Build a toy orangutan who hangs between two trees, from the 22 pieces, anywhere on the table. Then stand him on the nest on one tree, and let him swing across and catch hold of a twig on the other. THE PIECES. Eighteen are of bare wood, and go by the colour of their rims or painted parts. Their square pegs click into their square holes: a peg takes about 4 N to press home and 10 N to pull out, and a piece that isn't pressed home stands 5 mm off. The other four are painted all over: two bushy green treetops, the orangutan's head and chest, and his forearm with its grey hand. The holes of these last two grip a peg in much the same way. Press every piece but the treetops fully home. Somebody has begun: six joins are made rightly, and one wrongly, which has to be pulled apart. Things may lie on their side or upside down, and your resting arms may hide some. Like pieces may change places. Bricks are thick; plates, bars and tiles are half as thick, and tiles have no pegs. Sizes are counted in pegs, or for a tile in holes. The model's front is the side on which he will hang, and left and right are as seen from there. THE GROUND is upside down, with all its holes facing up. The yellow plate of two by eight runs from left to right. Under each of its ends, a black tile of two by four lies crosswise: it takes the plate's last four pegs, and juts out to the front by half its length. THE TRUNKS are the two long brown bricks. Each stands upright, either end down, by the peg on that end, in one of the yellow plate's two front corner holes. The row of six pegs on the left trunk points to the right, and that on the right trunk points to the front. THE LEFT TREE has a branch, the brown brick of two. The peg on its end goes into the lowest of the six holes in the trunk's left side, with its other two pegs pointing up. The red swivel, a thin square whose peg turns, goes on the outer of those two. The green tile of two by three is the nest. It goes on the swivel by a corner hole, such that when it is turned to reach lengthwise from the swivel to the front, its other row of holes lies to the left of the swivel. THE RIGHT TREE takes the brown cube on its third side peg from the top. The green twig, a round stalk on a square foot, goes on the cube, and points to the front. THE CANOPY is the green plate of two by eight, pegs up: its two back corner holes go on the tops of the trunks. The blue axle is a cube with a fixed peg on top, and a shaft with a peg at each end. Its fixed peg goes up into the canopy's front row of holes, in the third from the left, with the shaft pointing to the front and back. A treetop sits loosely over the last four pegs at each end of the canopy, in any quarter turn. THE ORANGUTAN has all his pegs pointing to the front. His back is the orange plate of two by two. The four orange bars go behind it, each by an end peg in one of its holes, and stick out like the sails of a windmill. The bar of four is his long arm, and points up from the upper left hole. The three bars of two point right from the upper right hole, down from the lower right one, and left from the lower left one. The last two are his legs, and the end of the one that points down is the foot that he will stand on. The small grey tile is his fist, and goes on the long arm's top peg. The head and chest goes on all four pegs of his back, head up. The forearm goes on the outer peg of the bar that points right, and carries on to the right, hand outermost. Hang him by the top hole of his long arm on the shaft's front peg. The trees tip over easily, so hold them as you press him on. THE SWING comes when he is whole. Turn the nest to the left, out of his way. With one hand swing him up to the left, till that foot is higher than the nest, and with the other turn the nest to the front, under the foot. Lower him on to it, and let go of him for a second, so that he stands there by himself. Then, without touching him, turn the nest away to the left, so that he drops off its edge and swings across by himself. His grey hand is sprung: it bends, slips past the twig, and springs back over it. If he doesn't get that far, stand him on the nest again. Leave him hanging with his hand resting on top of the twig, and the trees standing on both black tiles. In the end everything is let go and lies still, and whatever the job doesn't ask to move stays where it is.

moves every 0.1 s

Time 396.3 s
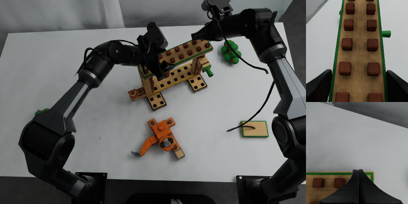C568 R530648366460576551589520540000 L502656347566569530541500409063

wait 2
R500504500
R499508501
R499511501 L500501500
R500513501 L500502500
R501525496495499498500 L499516496496501502490
R502536492491498496500 L497529493493502505490
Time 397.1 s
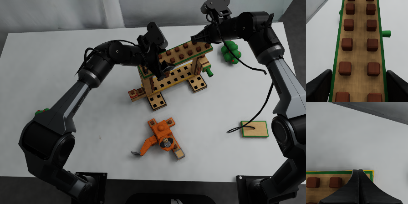C568 R530652366461577550590520539000 L502656347566569530541501409063

R502535491491498495500 L496533492492502505490
R503546486487497494500 L495545488489503508490
R504558480482496492500 L492557484485504510490
R504554480483496492500 L492554484486504510490
R504551481484496493500 L493551484487504509490
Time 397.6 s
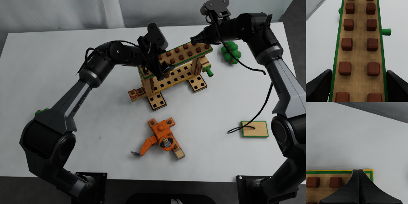C568 R530653366461577550590520539000 L502658347566570529540500409063

R504551482484496493500 L493550485487504509490
R504550482484496493500 L493550485487504509490
R504549482484497493500 L493550485487504509490
R502533489490498496500 L496533490492502505490
R500517496496499499500 L498516496496501502490
R500507499499500500500 L499506498498500500490
R499496502503500502500 L500496500501500499490
R499495501 L500497500
R500494501
R500492500 L500498500
R500490500 L500498500
R500492500 L500498499
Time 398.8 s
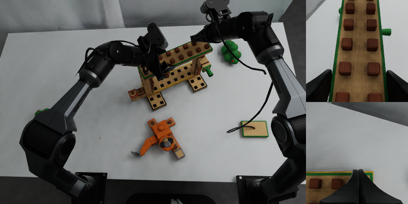C568 R530651366461577551590519540000 L502658347566570529540500409063

R500496499 L500498500
R501498499 L500498500
L500498500
hold
hold
L500498500
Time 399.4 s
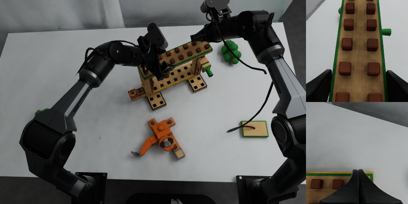C568 R530650366461577551590519540000 L502658347566570529540500408063

hold
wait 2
L500499500500499499538
L500499500500499499538
L500499499500500499530
L501501497499501500511
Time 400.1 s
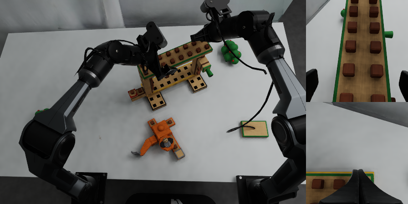C568 R529650366460576551589520540000 L502657348566569530541500409098

L501502496
L501502496
L501502497
R502489496 L496498495
R504477492500499498500 L492493494
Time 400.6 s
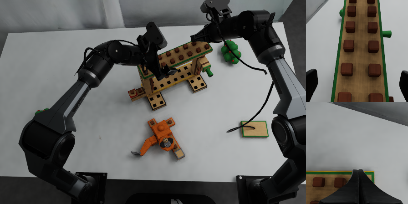C568 R529649365460577550589520541000 L501656347566569529541500409099

R499473480502494494500 L486487491
R495474471505490489500 L481484490
R491487467507487485500 L477483487500500501460
R487500465507484483500 L474486484501501502460
R489509469506484484500 L471490477502501502461
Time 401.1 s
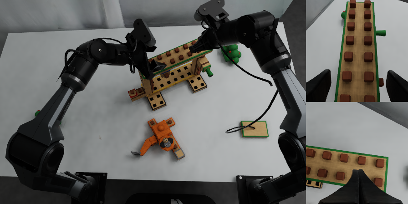C568 R526642352464580548583505555000 L493648343567568531541501409060

R491510474506485485500 L469494472503501502480
R494507481507488488500 L473497474503501501492
R495505481507488489500 L474505475503501500500
R495505480508487489500 L472513475503501500500
R495505483507488490500 L474516478
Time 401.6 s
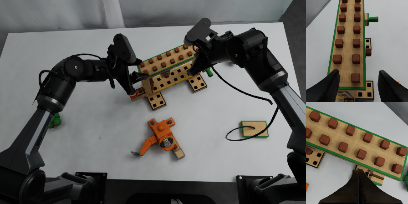C568 R523646341468583546571489569000 L481647331567567533539506408046

R495506481508487489500 L480524495500500501500
R496507478508485488500 L485531509498500501500
R497505483507488490500 L490528512
R497506482507487490500 L492530514496500502500
R497507479508485488500 L493532515495499502500
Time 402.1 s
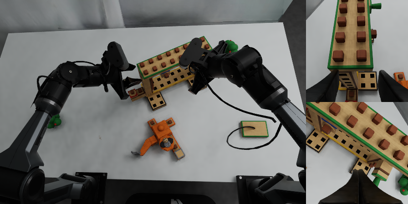C568 R522649331471584546555475580000 L475655333566568532538506408046

R498509475509482487540 L494535516495499501500
R499510474510481486540 L494536516495499501500
R500510475511481486534 L498537515495499501500
R500510476511481487514 L500537514495499501500
R501510477511480487500 L501527509496499501500
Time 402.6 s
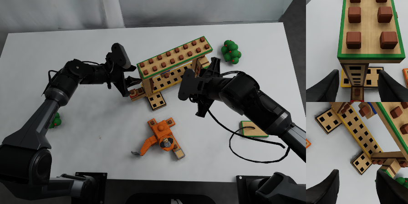C568 R522654319474584548526459587044 L474667339565570529539502408046

R502510477510480487500 L500518504497499500500
R502510478510480487500 L500511501
R502511478510480488500 L500509500
R500513481510480488500 L500509501
R498515484510480487500 L499509500
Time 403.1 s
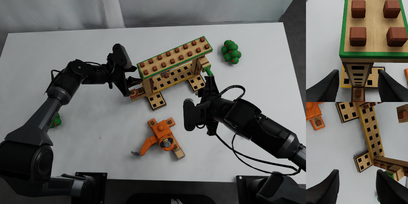C568 R524659308475583549494448585044 L475669339566570529539501408046

R493517488509480487500 L499508500
R490518491508480486500 L499505500
R487519493507480486500 L500502501
R487521493506479486500
R487523492506479486500
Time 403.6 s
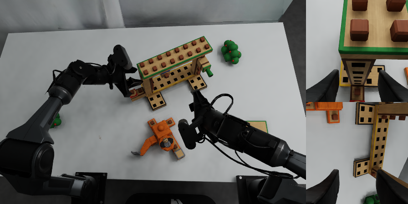C568 R521667303477584549462446575044 L475670339565570528540500408046

R487524491506479486500
R487523491506479486500
R487522490506479486500
R488522489506479486500
R488522488506478486500
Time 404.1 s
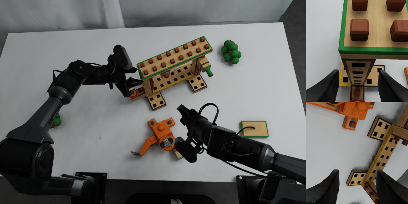C568 R517675298479585548433451556044 L475670339565570528540500408046

R489522488506478486500
R490522488506478487500
R490522487506478487500
R491522487506478487500
R491521486506478487500
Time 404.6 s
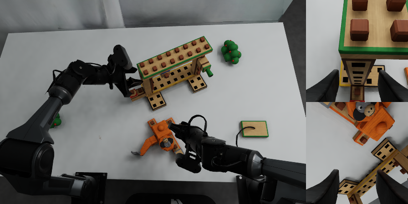C568 R514683292479586548413462531044 L475670339565570528540500408046

R492521485506478487500
R493521485506477488500
R494521485506477488500
R494521484506477488500
R494521483505477488500
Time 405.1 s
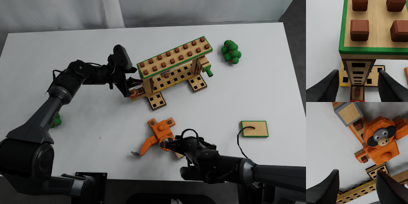C568 R512690286479586547403475501044 L475670339565570528540500408046

R496520483505477488500
R497520483505477487500
R498520483506477487500
R498519484505478488500
R499515488504483492500
